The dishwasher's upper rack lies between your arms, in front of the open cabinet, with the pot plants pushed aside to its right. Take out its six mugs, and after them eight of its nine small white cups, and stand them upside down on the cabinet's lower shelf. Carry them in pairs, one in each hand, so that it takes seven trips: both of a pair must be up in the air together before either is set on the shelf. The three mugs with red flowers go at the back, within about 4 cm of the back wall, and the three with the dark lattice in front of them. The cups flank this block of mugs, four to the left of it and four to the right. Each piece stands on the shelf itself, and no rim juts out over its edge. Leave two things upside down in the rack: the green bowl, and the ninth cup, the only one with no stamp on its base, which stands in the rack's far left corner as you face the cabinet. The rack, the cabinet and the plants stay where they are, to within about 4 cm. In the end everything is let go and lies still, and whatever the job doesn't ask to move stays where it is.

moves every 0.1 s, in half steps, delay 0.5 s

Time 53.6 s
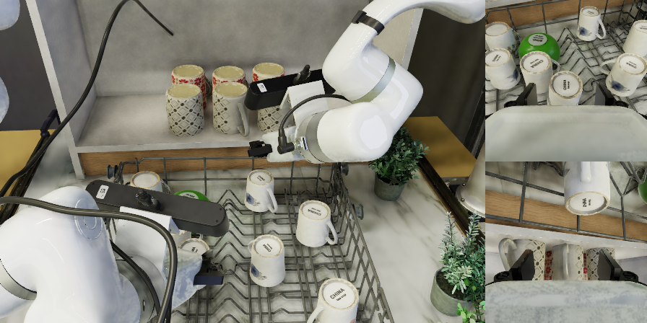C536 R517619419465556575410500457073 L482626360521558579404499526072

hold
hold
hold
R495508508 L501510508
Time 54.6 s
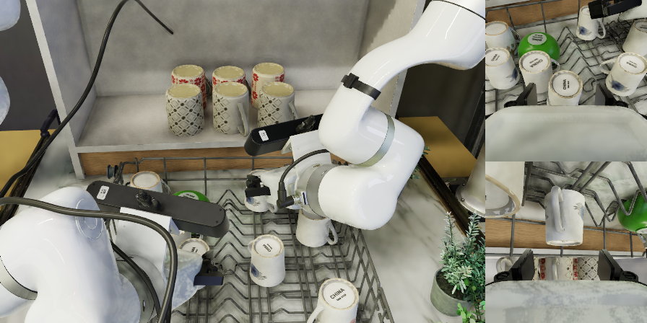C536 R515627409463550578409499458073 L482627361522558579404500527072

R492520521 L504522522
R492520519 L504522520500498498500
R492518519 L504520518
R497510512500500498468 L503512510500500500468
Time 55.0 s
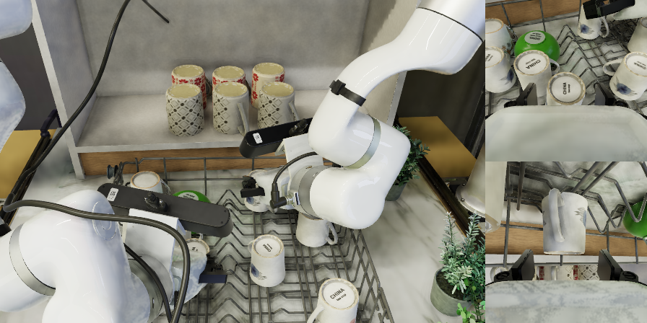C536 R513631413463550578409499458073 L483631365521558579404500527072

R500504504500500498468 L500504504500500502469
R500500500500500500477 L500500500500500500477
R500500500500502500487 L500500500500500500484
R500500500500502500487 L500500502500500500484
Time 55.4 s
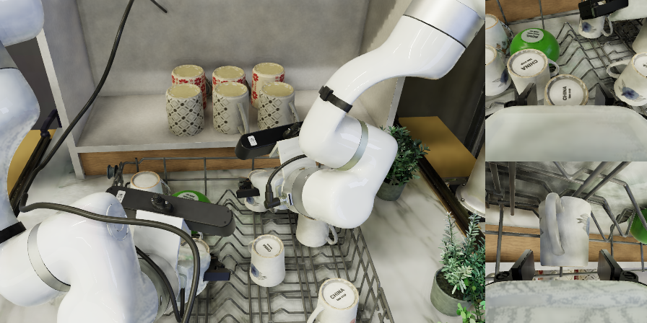C536 R512635417463550578409499458073 L484636369521557579403500526072

R498500500500500500487 L500500502500500500484
R500470500 L500474500
R500438500 L502448500
R496406498 L502418498
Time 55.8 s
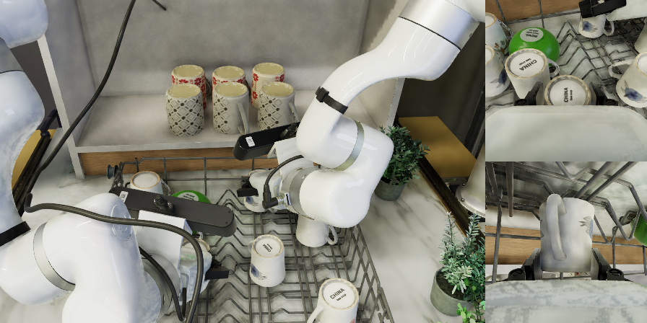C536 R512636418464550579409500458055 L484636370521557579403500526057

R498392498 L500404498
R498382498 L489414533
R498378498 L475430572
R498378498 L463438593
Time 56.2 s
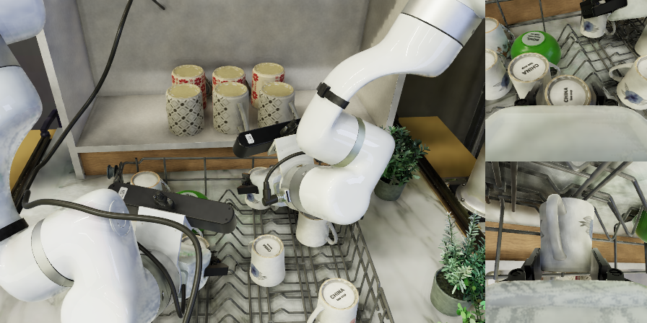C536 R512632418464550579409501458055 L484633370521557579403499526057

R496378496 L464438589
R513402531 L466440589
R530424569 L466440589
R544436590 L464438587
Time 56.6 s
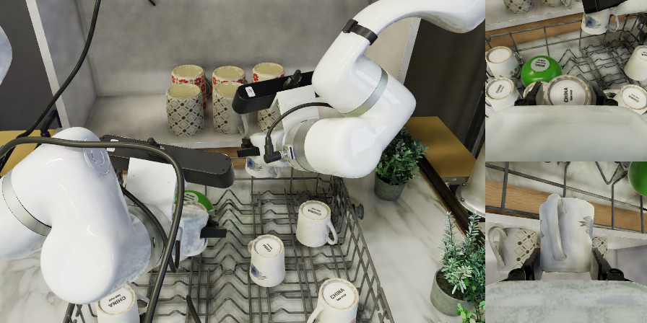C536 R512610418464550579409502458055 L483616375521557579404500526057

R544436586 L464438587
R544436586 L466438587
R542436586 L466438589
R525460551 L479464550
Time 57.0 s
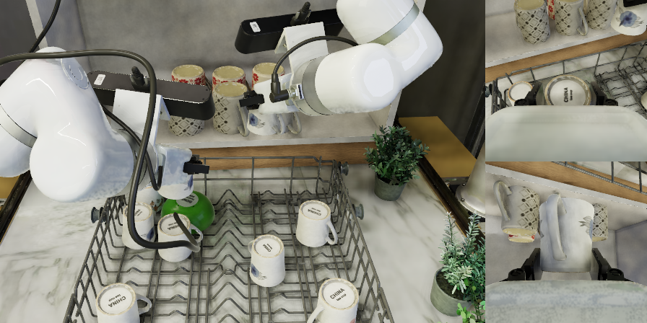C536 R513589422464550578410501457055 L476603394521557579404499526057

R510486517 L493490513
hold
hold
hold
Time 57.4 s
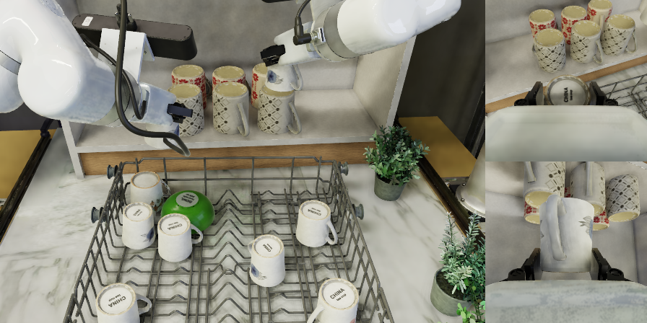C536 R522576441464550578410501457055 L469591412521557579404499526057

hold
R504510522502504502490
R521536578506518503490
R549572641510532503490
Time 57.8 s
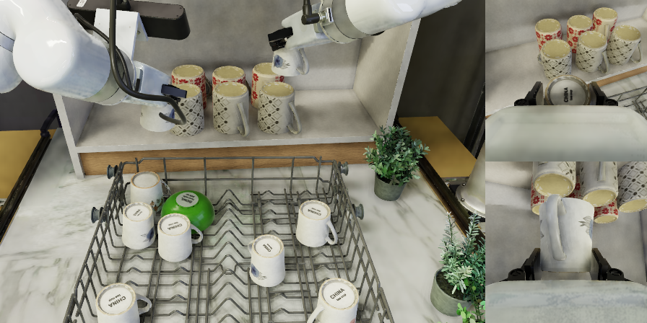C536 R524573445464550579409500458055 L467588416521557579403500526057

R581598672510538501490
R607606667508538497490
R606594632504532496490
R577564579500520496490
R535528531500508496490
R508506505
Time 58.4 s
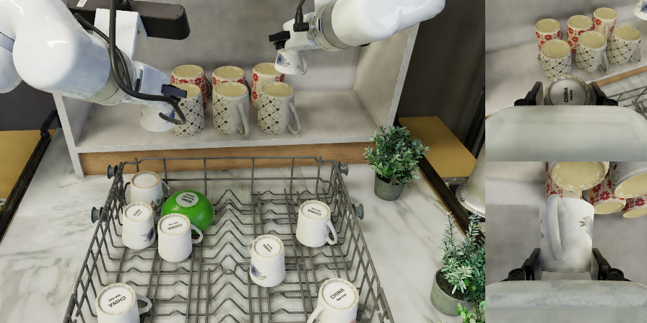C536 R530582465475545586404498473055 L467588416521557579403500526057

hold
hold
hold
L499498514500498500490
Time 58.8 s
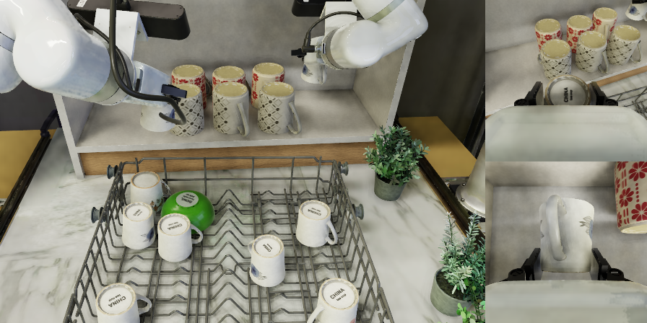C536 R547597488492542590400500491055 L467588416521557579403500526057

L493498550502492498490
L481500595504482498490
L466502627506476499490
L450500646506474499490
L432502648506472501490
L421502639506474501490
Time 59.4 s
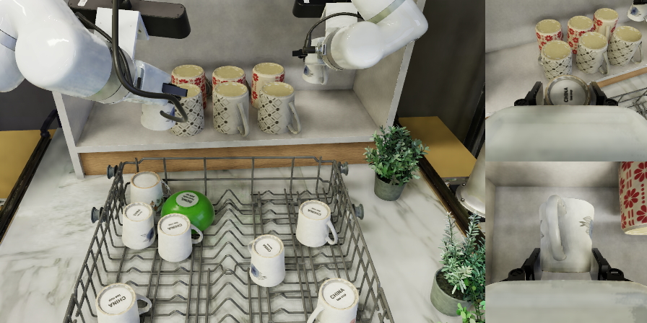C536 R548598489492542590400500492055 L467587421520557580403500524057

L421502617506476503490
L432502588504480502490
L457502550502490500490
L482500518
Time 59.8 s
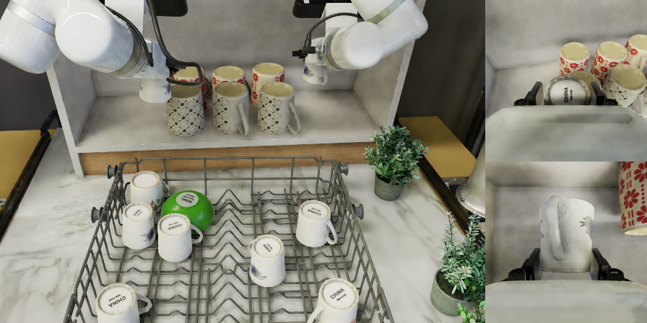C536 R548598489492542590400500492055 L459588446507553584400501508057

L496500504
hold
hold
hold
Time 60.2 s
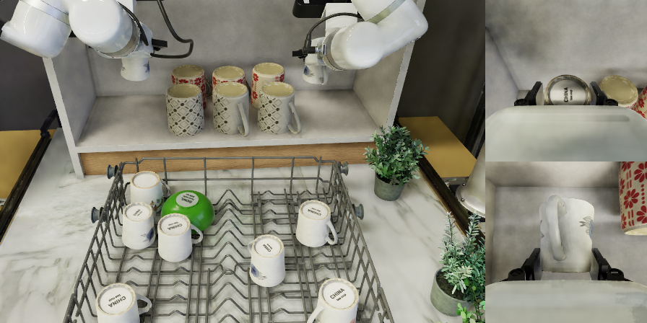C536 R548598489492542590400500492055 L445588468493550586400500493057

R500506502500500500506 L499510506500500500506
R500512504 L499520512
R499516506 L497526514
R499516506 L497526514
R499516506 L497526514
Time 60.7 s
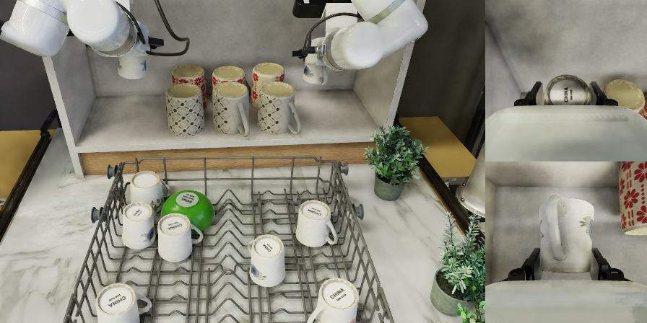C536 R548598489492542590400500492055 L443588470493550586400500492057

R499514506 L497528514
R499512506 L499522512
R499512506 L499522512
R499514506 L499524514
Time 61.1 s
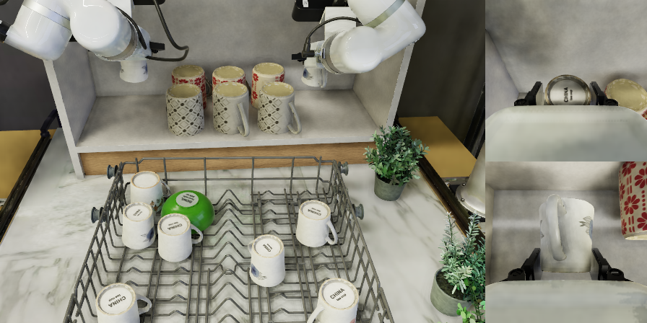C536 R548600489492542590400500491055 L443592472493550586400500492057

R499514506 L497526516
R499514506 L497526514
R499514506 L497526514
R499516506 L497526514
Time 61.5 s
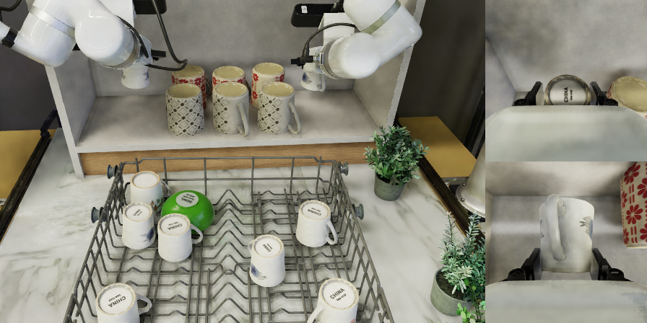C536 R548603490492542590400500491055 L443597475493550586400500492057

R499512506 L497522512
R499512506 L499522512
R499514506 L499524514
R499516506 L499526514
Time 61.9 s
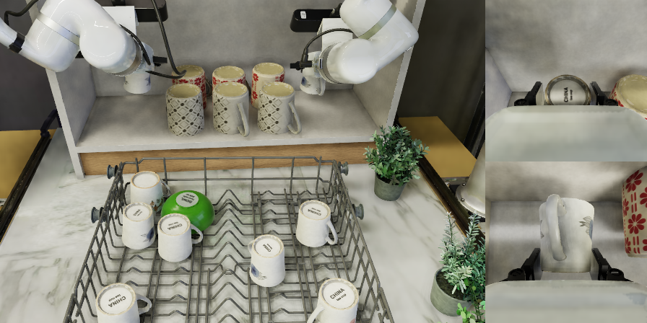C536 R548606491492542590400500491055 L443601478493550586400500492057

R499514506 L499526514
R499514506 L499526514
R499514506 L497526516
R499512506 L497520512
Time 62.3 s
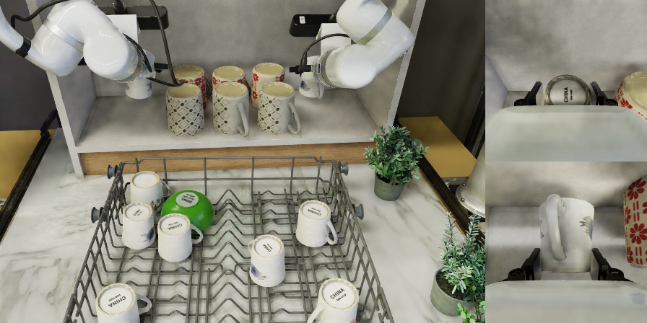C536 R547609492492542590400500491055 L442606480493550586400500492057

R500514504 L499518506
R500518502 L502518502
R500512502500500502514 L500512500500498502514
R500502502500498502509 L500504500500498502509
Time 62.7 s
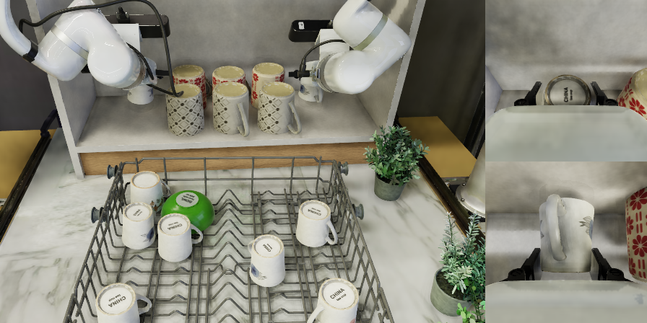C536 R547612493492542590400500491055 L442611483493550586400500492057

R500500502500500500506 L502500500500500500506
hold
hold
hold
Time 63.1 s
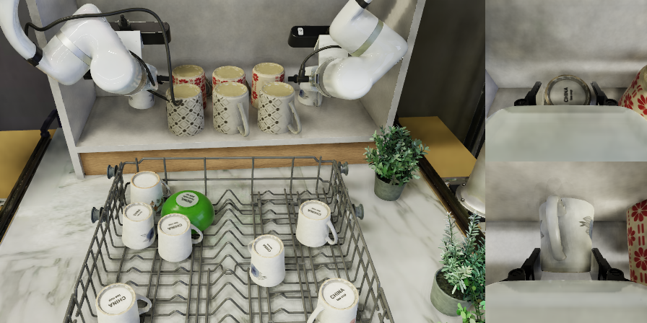C536 R547615493492542590400499491057 L442615485492550586400499491060

R503480468488500499500 L503482468488500499500
R506462438478500498500 L506464438478500498500
R501440420476498502508 L511440423478500494505
R504438408474498502508 L510434413480500494505
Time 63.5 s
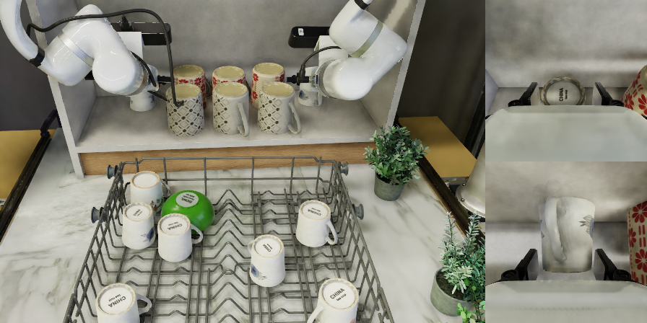C536 R547615494492542590400499492064 L442615485492550586400499491066

R499434426488516505506 L512430411490484495500
R493432447502532504500 L514434411498470496500
R484438450502534500500 L523436408500468496500
R484438450502534500500 L523436408500466496500
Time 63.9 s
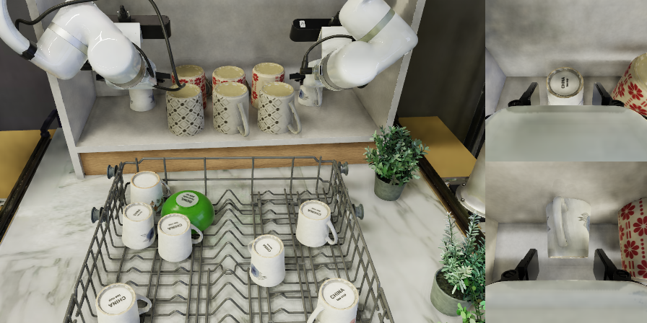C536 R549611485493552585400501492065 L442611476492559580400498491067

R487464471502518502500 L519462448498482498500
R489490489 L513488487
hold
hold
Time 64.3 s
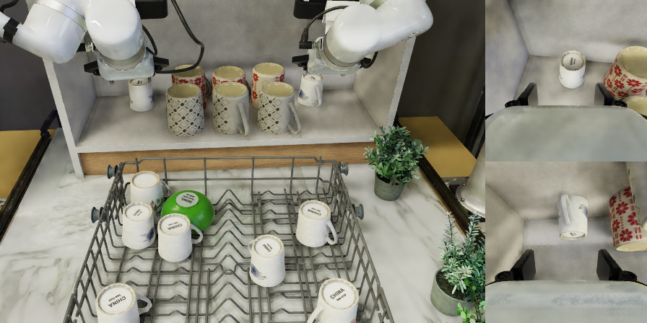C536 R550596470509558581401500511071 L443596454478564573404500472071

R495502491
R477510468498502500500
R454520434496502502500
R437530400496502502500
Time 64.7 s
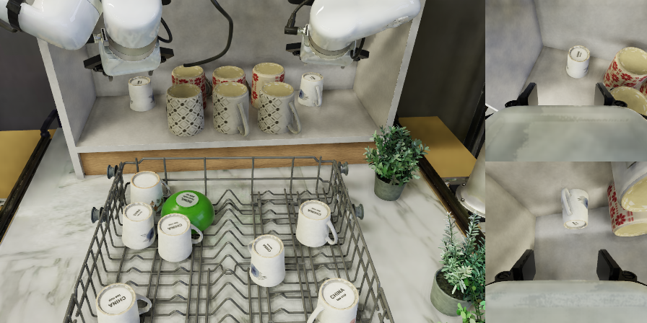C536 R548592466515558580402499519071 L446591448474565571406500465071

R432542369496504500500
R434554341498504500500
R448566322500502498500
R469574314500502496500
R489580318502502496500
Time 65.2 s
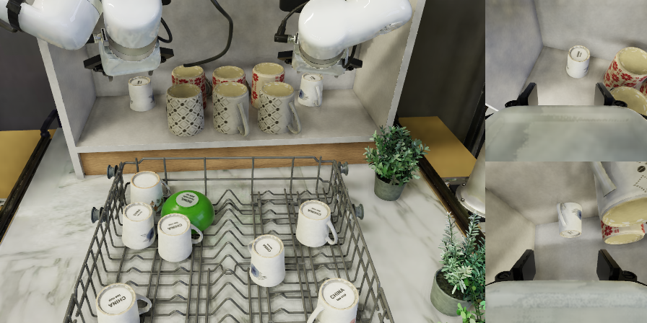C536 R540595453516560579402498521071 L446591448473565571406500465071

R505578332504500496500
R521570357
R524554394504500498500
R516532439
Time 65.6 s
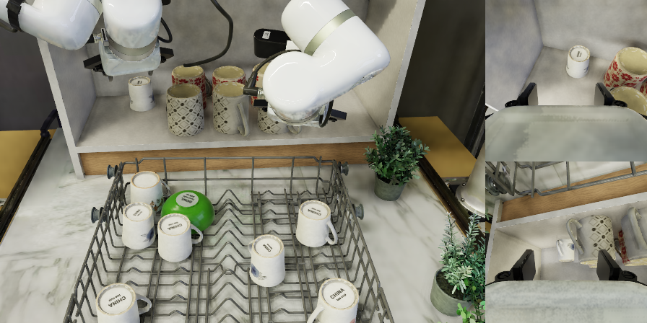C536 R531606422519560577403498525071 L446591448473565571406500465071

R504514476
R500502496
hold
hold
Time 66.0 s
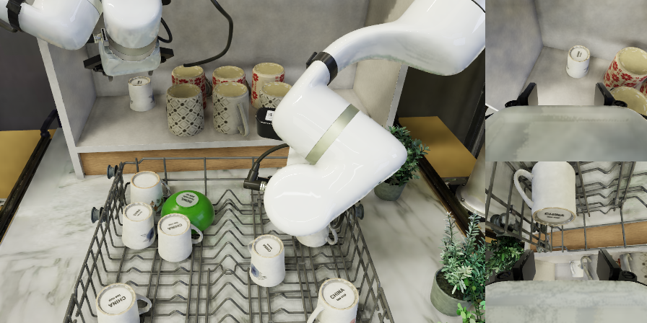C536 R534620390521558579403499526071 L446591448473565571406500465071

hold
L500502496500496498500
L503510490498488496500
L506520478495478491500
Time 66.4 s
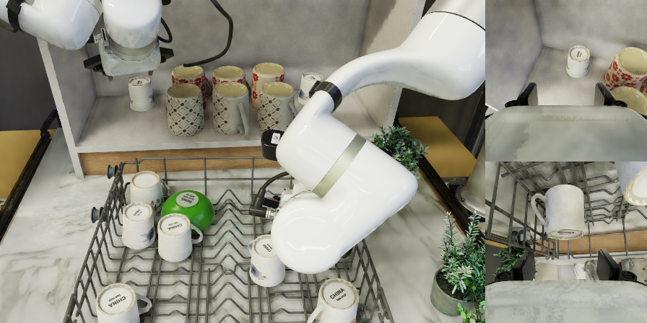C536 R535623385521557579403499526071 L446591448473565571406500465071

L509530469491468489500
L512538457489460489500
L515544447489450487500
L518550435491444489500
L523552428491440493500
L525554420490438495500
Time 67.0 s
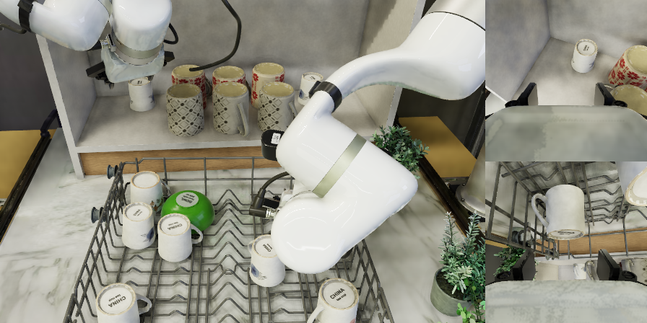C536 R535623385521557579403500526071 L446595444468569565412504452071

L530552414494438497500
L532550411496438504500
L532548411495442506500
L534542415495446508500
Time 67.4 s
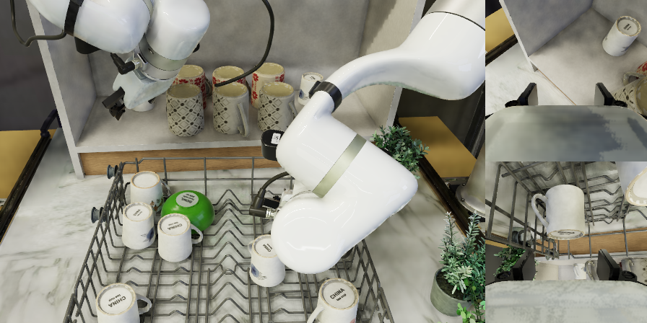C536 R535623385521557579403500526071 L449606429450577539443505418071

L531534423497450512500
L530530432497458512500
L525524444497468510500
L518516459499476508500
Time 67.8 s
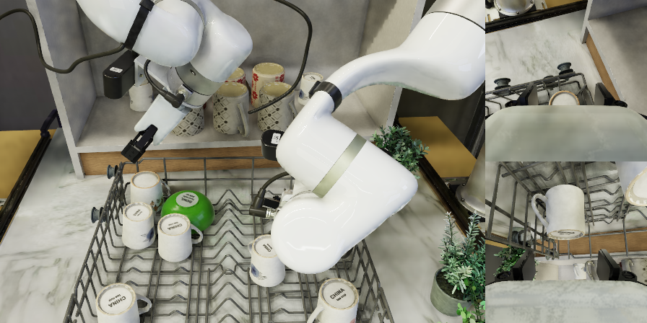C536 R535623385521557579403500526071 L453616412439578513482502402071

L512508477499486506500
L507502493
hold
hold
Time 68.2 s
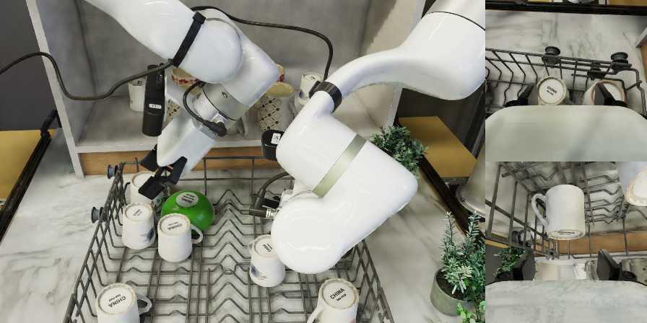C536 R535623385521557579403500526071 L459623396433573488517499401071

hold
hold
R501508506 L492510499
R505516514 L486520497
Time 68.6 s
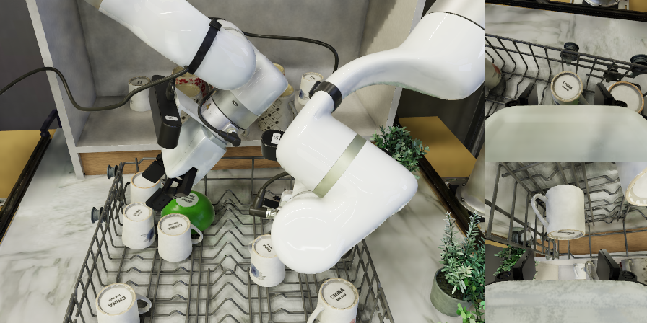C536 R535623385521557579403500526071 L461624391432570482526500403071

R506520521 L480524496
R506518523 L480522496
R504518522 L480522494
R504518520 L482522494
R506518521 L482522494
R506518521 L482522494
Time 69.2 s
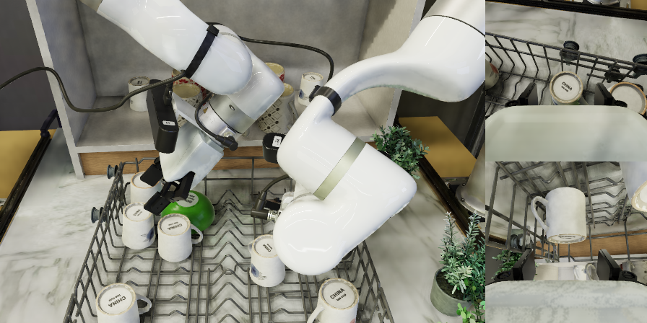C536 R536625386521558579403500526071 L460627391432571481526500403071

R506518523 L480522494
R504518520 L480522496
R503510512500502498469 L488514497500502498470
R501502506500502498469 L496504498500502498470
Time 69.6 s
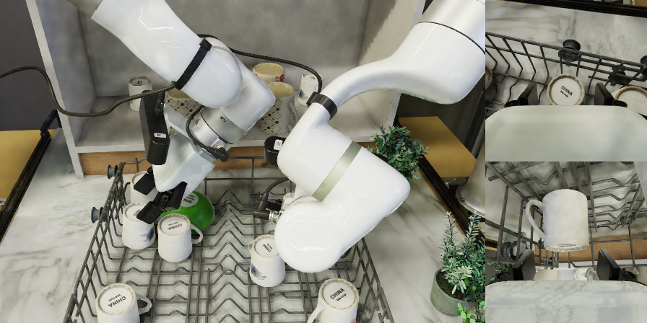C536 R537630391521558579403500526071 L456632390432571481526500403071

R500500502500500500478 L500498500500500500478
R498500502500500500483 L500500500500500500487
R500500502500500500483 L500500500500500500487
R500500500500500500483 L500500500500500500487
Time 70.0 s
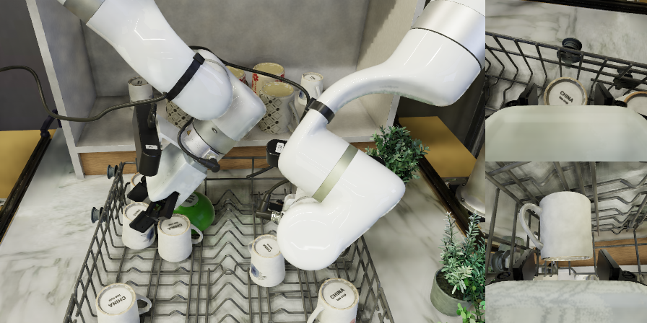C536 R538633394521557579403500526063 L453636389432571482526500403063

R500474500 L500474500
R498448500 L500448500
R496420498 L504420500
R496404498 L504404500
R509414533 L506398501
R522430570 L506400501
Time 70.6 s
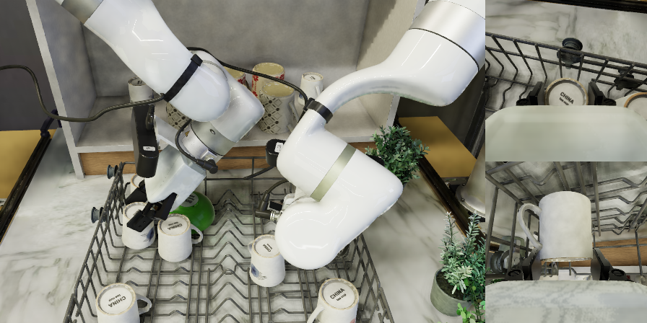C536 R538632395522557579403501526058 L452635389432571482525500403054

R532436591 L490416539500516498490
R532436589 L477432576502532500490
R532438589 L470440588502534502490
R532438589 L472440586502534502490
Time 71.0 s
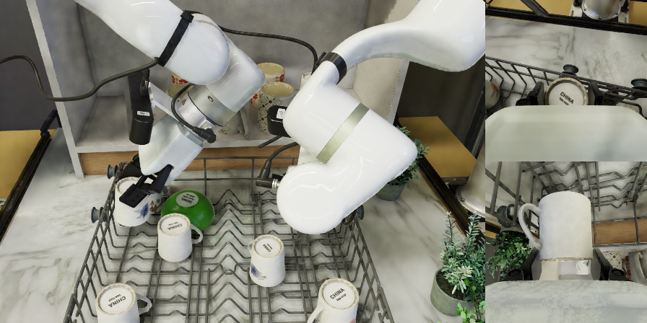C536 R538617396522557579403501526058 L452618389431570482525500403054

R519462552 L483464549502518500490
R507488515 L497490510
hold
hold
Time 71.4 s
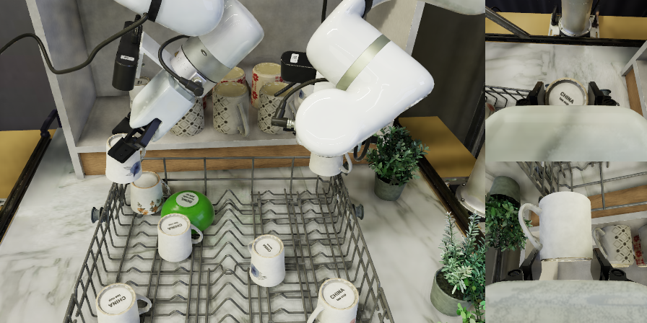C536 R544603414522557579403501526058 L448602400429570493510500400054

hold
L499504512500502500490
L492514543502510498490
L480526587507518495490
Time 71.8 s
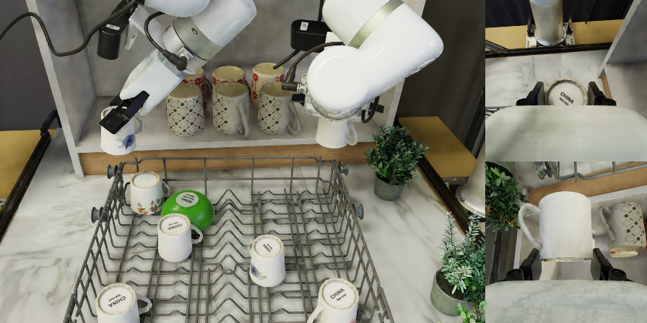C536 R547597423522557579404500526058 L445596408428570502498501400054

L467534619507526495490
L453536638506534499490
L442534645508542503490
L437530641505548507490
L436526625501550510490
L440522605499548514490
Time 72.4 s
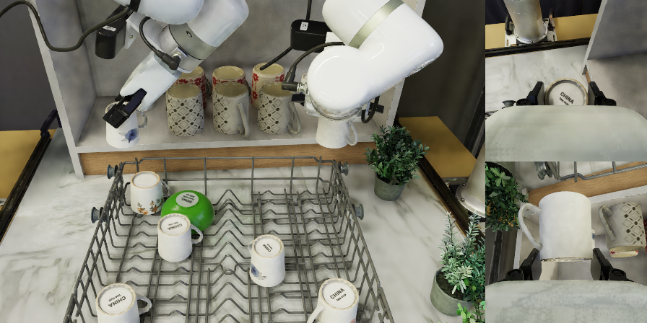C536 R547597423522557579404500526058 L444600422431572512487504401054

L447520579499544516490
L459518552497534514490
L474512526497518508490
L489504509500506502490
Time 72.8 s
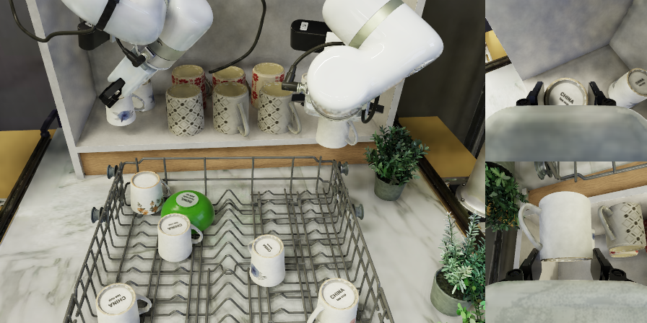C536 R547597423522557579404500526058 L434606453439570537454507411054

hold
hold
hold
hold
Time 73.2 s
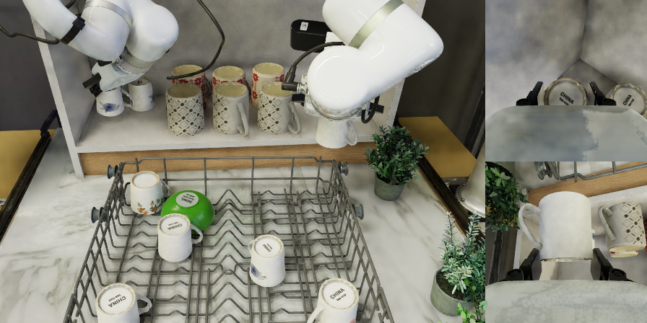C536 R547597423522557579404500526058 L425610468445565553430500428054

R500502518500502500490
R502508566504506502490
R513518624508512503490
R535526662508516499490
R560532678508516497490
R581534670506516497490
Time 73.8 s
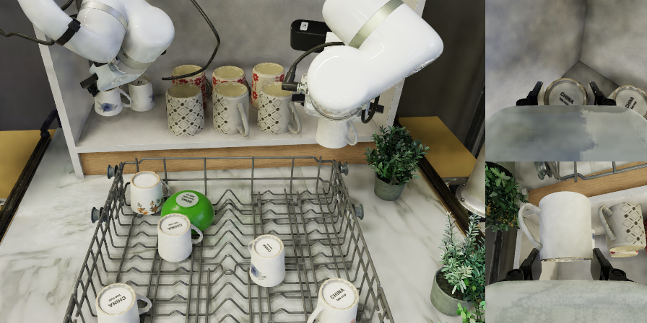C536 R547597423522557579404500526058 L424610469446565554429500430054

R593534643505516494490
R585528606503512494490
R557520561500508496490
R526506522
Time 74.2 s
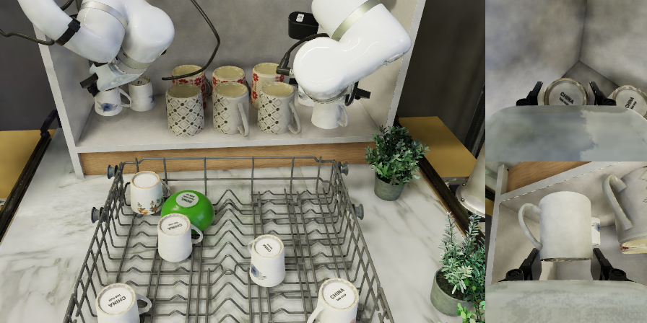C536 R550601450527554580406498533058 L424610469446565554429500430054

R506500503
hold
hold
hold
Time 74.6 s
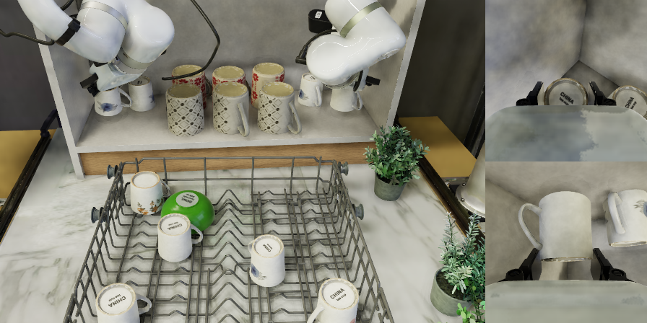C536 R566608477536550579409500541058 L424610469446565554429500430054

R499504512500500500506 L500504500500500500506
R498510522 L498508500
R500514526 L498512500
R498514526 L498512500
R500508518 L500508500
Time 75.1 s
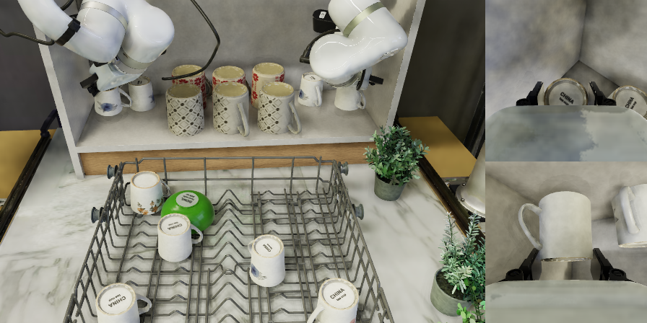C536 R568608478537550578409500542058 L424610469446565554429500430054

R501510506 L500510500
R500516500 L500516500
R500512500500500498514 L498512500500500502514
R502504502500500498509 L498504500500500502509
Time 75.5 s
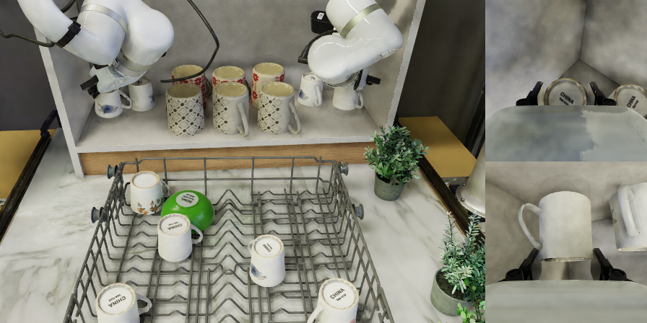C536 R568611483536550578409500542058 L424612469446565554429500430055

R500500502500500500506 L500500500500500500506
hold
hold
hold
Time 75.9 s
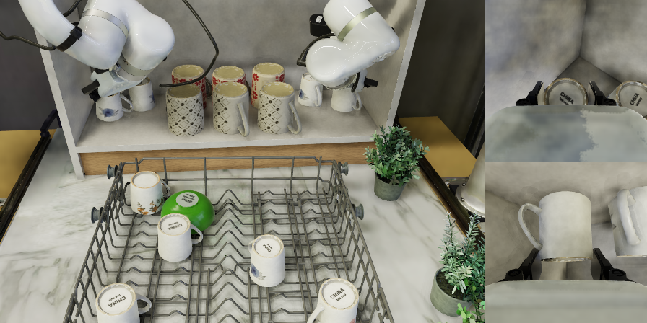C536 R568613484537550578409500542059 L424614469446565554429500430056

R486482473489500505500 L520478480
R473464443479500510500 L540454459
R458442428481498514504 L559436449500500498508
R457434422483500512500 L563430444500500498508
